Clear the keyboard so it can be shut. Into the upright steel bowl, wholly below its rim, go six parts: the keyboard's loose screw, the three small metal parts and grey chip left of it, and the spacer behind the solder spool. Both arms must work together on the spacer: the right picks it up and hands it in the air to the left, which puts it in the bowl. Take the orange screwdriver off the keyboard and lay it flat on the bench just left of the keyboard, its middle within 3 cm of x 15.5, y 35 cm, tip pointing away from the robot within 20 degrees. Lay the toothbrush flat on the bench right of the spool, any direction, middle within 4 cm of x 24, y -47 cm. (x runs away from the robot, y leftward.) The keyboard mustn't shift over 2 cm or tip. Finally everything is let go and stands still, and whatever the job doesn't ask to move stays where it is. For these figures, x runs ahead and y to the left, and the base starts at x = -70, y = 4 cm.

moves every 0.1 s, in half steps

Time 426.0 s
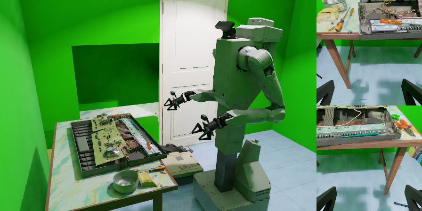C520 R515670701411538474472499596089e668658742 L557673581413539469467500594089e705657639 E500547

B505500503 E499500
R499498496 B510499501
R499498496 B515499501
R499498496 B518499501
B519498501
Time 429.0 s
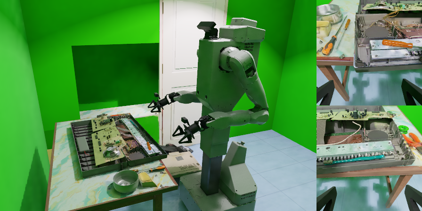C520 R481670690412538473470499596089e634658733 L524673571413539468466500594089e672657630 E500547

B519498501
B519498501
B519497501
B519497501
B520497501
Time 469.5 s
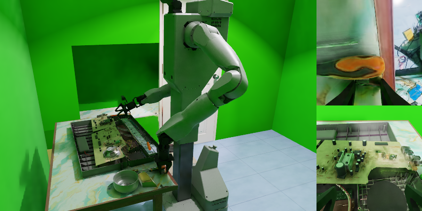C520 R418670671412538472469499595089e567620714 L505698519500600499598500518032e585571505 E500547

L500496500500500500492
L500496500500500500492
L500496500500500500495
L500498500500500500495
L500498500500500500506
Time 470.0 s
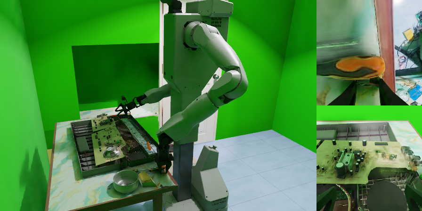C520 R418670671412538472469499595089e567620714 L505698519500600499598500518030e585571505 E500547

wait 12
L498478499500498500500
L497460497500496500500
L475444480500490500500
L457436454498484499500
L443440441496484499500
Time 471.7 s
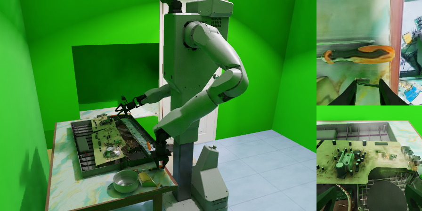C520 R418670671412538472469499595089e567620714 L501691520500600501597500524030e585569504 E500547

L438446448497488501500
L444454454498490499500
L447456457498490499500
L444458460498490499500
L439458463500490500500
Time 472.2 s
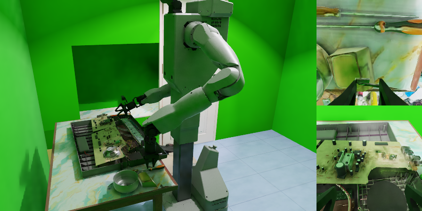C520 R418670671412538472469499595089e567620714 L486680507500600499594500533030e579569503 E500547

L437458462500488500500
L438458460500488500500
L440458461500488500500
L437470458500486500500e462522512
L435484457500482500500e454530515
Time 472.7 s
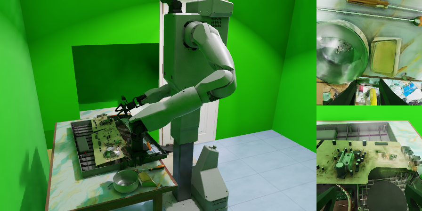C520 R418670671412538472469499595089e567620714 L470671497499600499590501544030e570572504 E500547

L437496462500482500500
L459530479501484498500
L466550481500482500500
L474558484501482498500
L489536496503490497500
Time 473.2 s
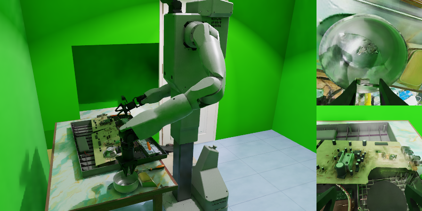C520 R418670671412538472469499595089e567620714 L461681492500600499583501556030e559581509 E500547

L494530500503494499500
L496528499500494500500
L503532492498492499500
L506526496501494498500
L504522499
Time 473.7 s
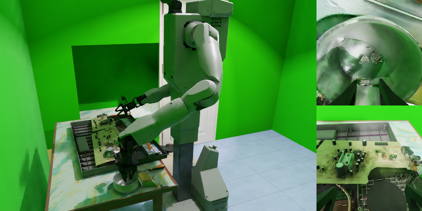C520 R418670671412538472469499595089e567620714 L460688491499600498580501560030e556585513 E500547

L503512503
L502508501500498500500
L503508497
L506512496501496498500
L507512498
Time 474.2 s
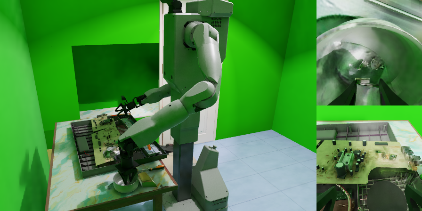C520 R418670671412538472469499595089e567620714 L460692491500600499579501561030e554587514 E500547

L504512499
L504508499
L504502499
L503498499
L503496497
L503496497
L503496497
L503496497
L503496497
L501496496
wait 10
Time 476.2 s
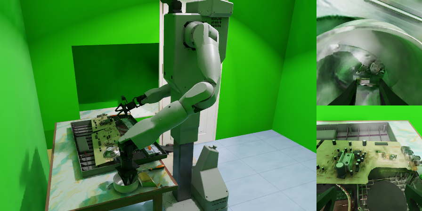C520 R418670671412538472469499595089e567620714 L460694491500600499579501561030e553588515 E500547

L502498501500498500514
L500496500500498500510
L500496500500500500506
hold
hold
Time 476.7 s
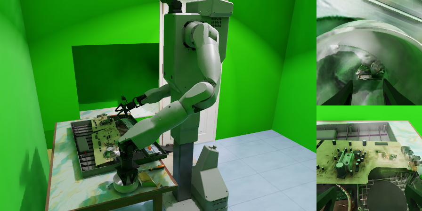C520 R418670671412538472469499595089e567620714 L460694491500600499579501562039e553588515 E500547

hold
L500480500500496500500
L502462501500492500500
L508436501500486500500
L521420490500482500500
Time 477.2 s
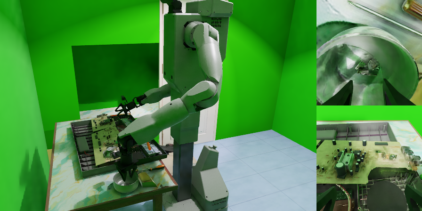C520 R418670671412538472469499595089e567620714 L460686494500600500574500567039e557585513 E500547

L553422490500474500500
L580432491498470499500
L599470496499474497500
L601502499499480496500
L589516501499484496500
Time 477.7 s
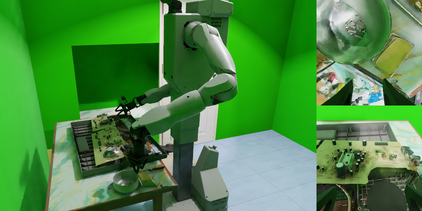C520 R418670671412538472469499595089e567620714 L477675491499600500557501582039e575576506 E500547

L582520509499488497500
L579522510501490498500
L581522506501492498500
L584526499499488496500
L576526496499486497500
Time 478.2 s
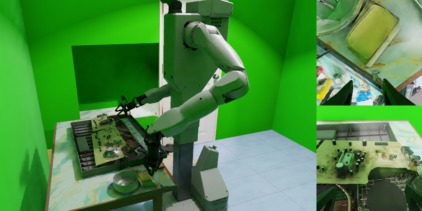C520 R418670671412538472469499595089e567620714 L492680494499600501550500587039e586573506 E500547

L563526504499486497500
L547520506501492498500
L526522505501494498500
L513524500500494500500
L503522497500494500500
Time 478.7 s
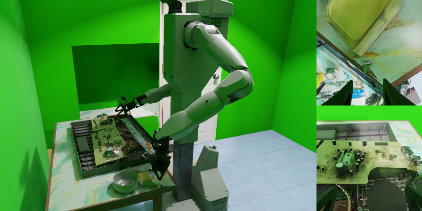C520 R418670671412538472469499595089e567620714 L501686493500600499542501591039e592572507 E500547

L503522503500494500500
L502516507
L502514507
L501512503
L500514500
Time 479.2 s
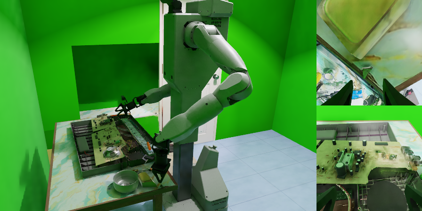C520 R418670671412538472469499595089e567620714 L502689493500600500540500592039e591575509 E500547

L499516504
L499516504
L496508500
L496500499
L496498500
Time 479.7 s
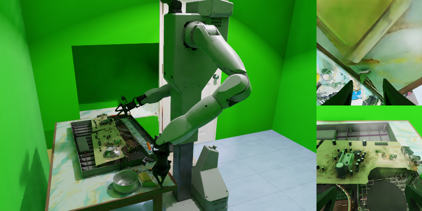C520 R418670671412538472469499595089e567620714 L502692494500600500540500592039e591577510 E500547

hold
hold
L496498499
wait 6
L500502500500498500494
L499508497500498500494
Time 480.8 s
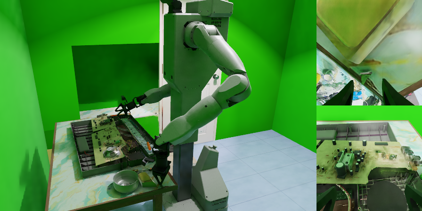C520 R418670671412538472469499595089e567620714 L502693493500600500540500592036e590577510 E500547

L499512497
L497512497500498500500
L498506499
hold
hold
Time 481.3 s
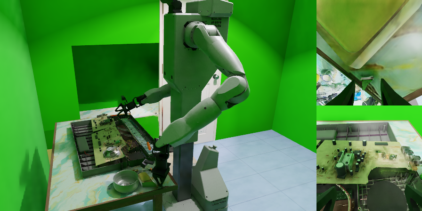C520 R418670671412538472469499595089e567620714 L502695493500600500539500592034e589579511 E500547

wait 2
L500504500
L500510500500498500500
L500514500502496501500
L499512502
L499506502
hold
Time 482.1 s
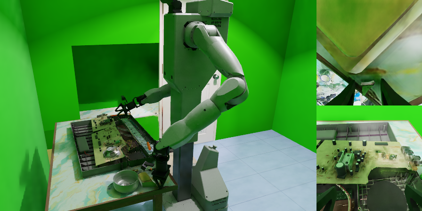C520 R418670671412538472469499595089e567620714 L502698493500600500537500593034e589581512 E500547

hold
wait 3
L500498500500500500495
L500498500500500500495
L500498500500500500492
L500498500500500500492
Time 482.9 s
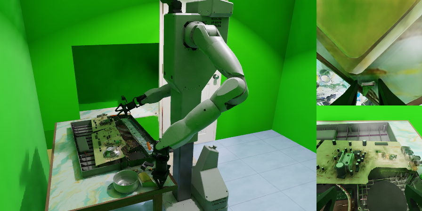C520 R418670671412538472469499595089e567620714 L502698492500600500537500593027e589581512 E500547

L500498500500500500492
L500498500500500500492
L500498500500500500492
L500496500500500500493
L500498500500500500493
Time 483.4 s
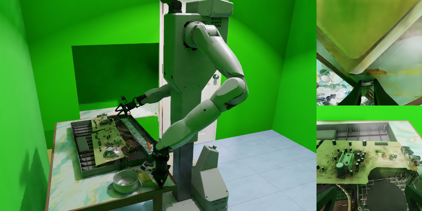C520 R418670671412538472469499595089e567620714 L502698492500600500537500593016e589581512 E500547

L500498500500500500495
L500496500500500500495
L500496500500500500506
hold
hold
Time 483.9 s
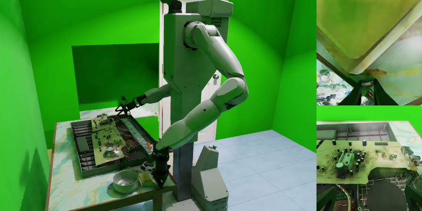C520 R418670671412538472469499595089e567620714 L502698492500600500537500593016e589581512 E500547

hold
L500476500
L500456500
L482430502500510500500
L473410488496516499500
L437406485496518501500
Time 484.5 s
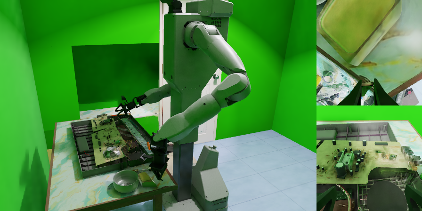C520 R418670671412538472469499595089e567620714 L498686495501600502544498590016e588576509 E500547

L407410493497516501500
L400428493497512503500
L409446505499510504500
L418458508499510502500
L447474504
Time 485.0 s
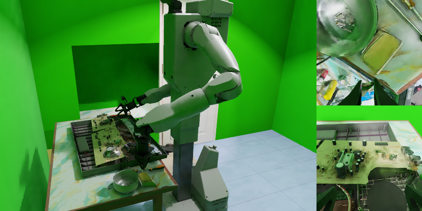C520 R418670671412538472469499595089e567620714 L479672495500600501553500585016e577574506 E500547

L444484501499506502500
L437492503500510500500
L421492505500514500500
L433486507499510504500
L447512504499510504500
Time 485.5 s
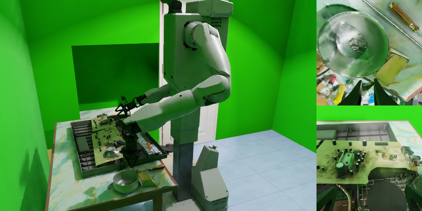C520 R418670671412538472469499595089e567620714 L464671496499600501560500580016e566579508 E500547

L463546503499514502500
L468564499499516497500
L472540511503510499500
L480532514502506501500
L487530501499506502500
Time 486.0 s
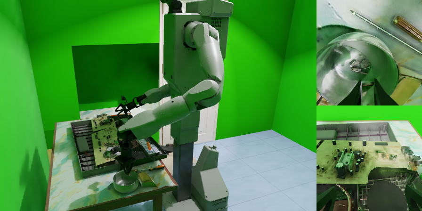C520 R418670671412538472469499595089e567620714 L459683498500600501567499574016e558585512 E500547

L498536495
L502534494498504499500
L498526499
L498516506
L500512506500504500500
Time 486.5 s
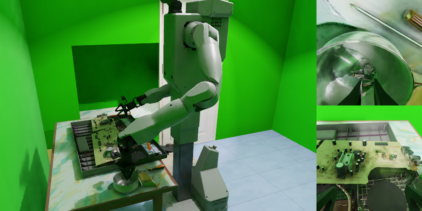C520 R418670671412538472469499595089e567620714 L459689496500600501568500573016e555587514 E500547

L500512500
L501514496
L500516500
L499516502500504500500
L501514503
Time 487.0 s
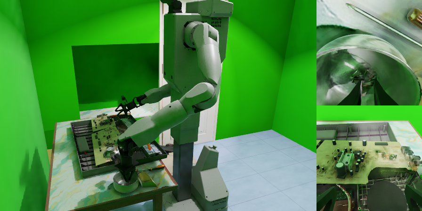C520 R418670671412538472469499595089e567620714 L459692496500600501570500572016e554588516 E500547

L502508501
hold
hold
hold
L501498498498500499514
L500498500500500500508
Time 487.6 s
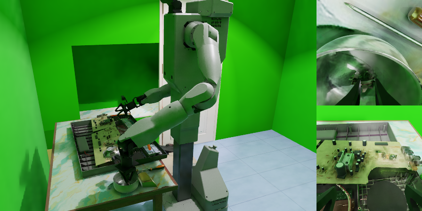C520 R418670671412538472469499595089e567620714 L459693496500600500570500571022e554589516 E500547

hold
hold
hold
hold
L500476500500504500500
L499456502502506501500
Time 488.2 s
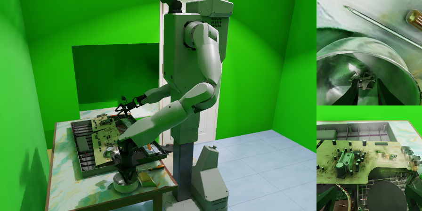C520 R418670671412538472469499595089e567620714 L459692498500600501571499570024e555588515 E500547

L506426513503512503500
L518406509504514506500
L540410532505516504500
L553426553505518504500
L560466573506518502500
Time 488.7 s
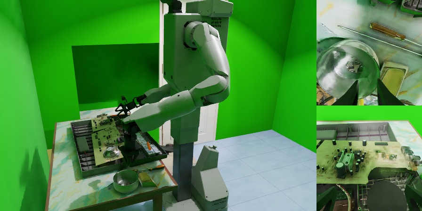C520 R418670671412538472469499595089e567620714 L464673507495600506581501559024e566578507 E500547

L558492568504514499500
L550502567504510500500
L534500542504506500500
L531500543504506501500
L538502542501506503500
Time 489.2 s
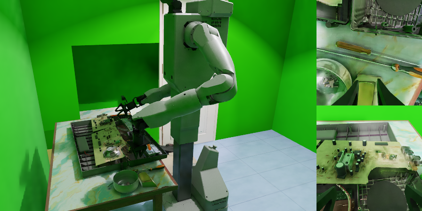C520 R418670671412538472469499595089e567620714 L472674522494599510585500552024e574576507 E500547

L546502560502510501500
L537504544503506499500
L534506542503506499500
L536504547502506501500
L542502560502506501500e530502507
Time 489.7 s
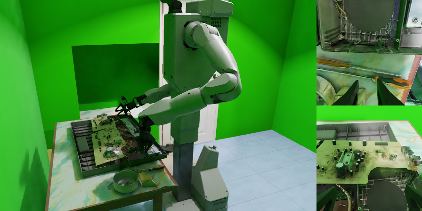C520 R418670671412538472469499595089e567620714 L479675535493599513588501547024e579576507 E500547

L535504543e523502506
L538512546503506499500
L536510552502508501500
L534506559502508501500
L530508541503506499500
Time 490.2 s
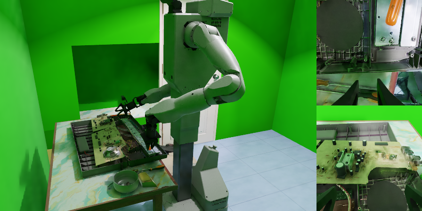C520 R418670671412538472469499595089e567620714 L486677547493599515591500542024e583577508 E500547

L520518527502506501500
L510524519501506503500
L508524518502506501500
L510522521502506501500
L507514515
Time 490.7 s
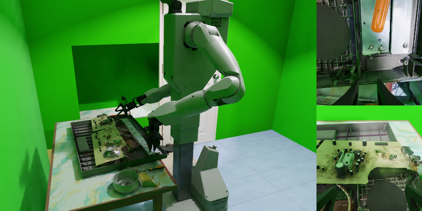C520 R418670671412538472469499595089e567620714 L489682551493598516593501538024e584579509 E500547

L504512506
L502512501
L499514502
L500514504
L500514504
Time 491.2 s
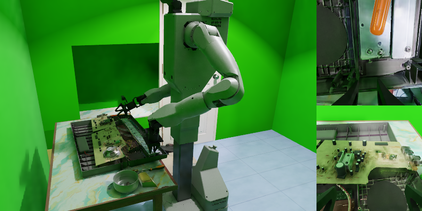C520 R418670671412538472469499595089e567620714 L489686552493598516593501537024e584581511 E500547

L501512503
L502506501
L503500503
hold
hold
L503510503501500498494
